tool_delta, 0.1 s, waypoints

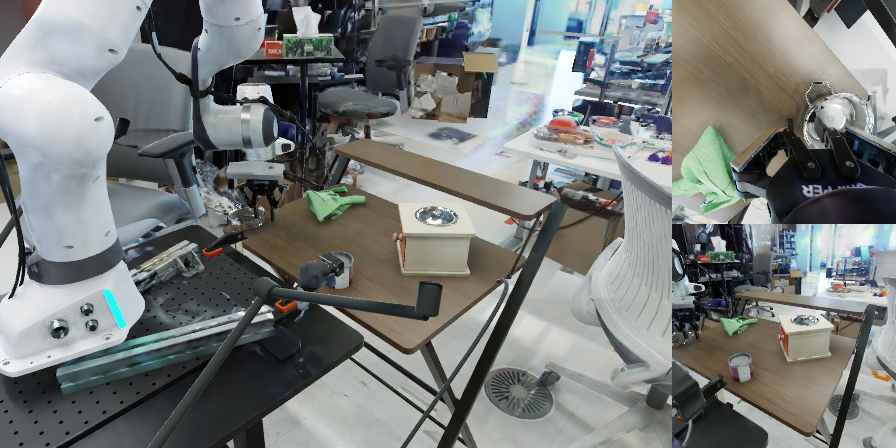R -191 579 1121, 0 100 0, -100 0 7, 40. Camera 600, 0 47 88, 100 0 0

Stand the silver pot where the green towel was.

R501500499500500501460
